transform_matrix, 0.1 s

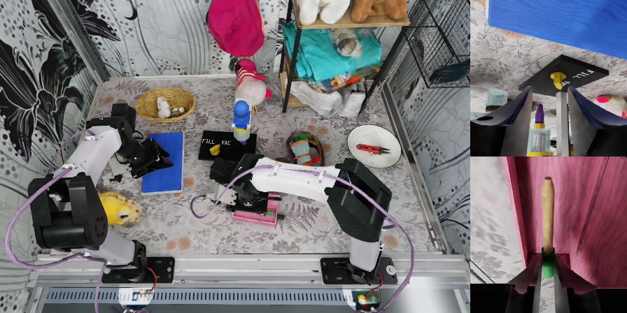R 162 -45 43, -1 -3 -100, 99 -15 0, 11. L 305 247 102, 11 -25 -96, 90 44 -1, 34. Camera -117 6 852, 50 3 -86, 1 -100 -3
right matrix: 0.154 0.988 -0.009 0.162 0.988 -0.154 -0.030 -0.045 -0.031 -0.004 -1.000 0.043; gripper: 0.011
left matrix: -0.426 0.897 0.114 0.305 0.863 0.441 -0.247 0.247 -0.272 -0.007 -0.962 0.102; gripper: 0.034

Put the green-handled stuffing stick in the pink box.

right matrix: 0.160 0.987 -0.007 0.162 0.987 -0.160 -0.016 -0.043 -0.017 -0.004 -1.000 0.032; gripper: 0.000
left matrix: -0.426 0.897 0.114 0.305 0.863 0.441 -0.248 0.247 -0.272 -0.008 -0.962 0.102
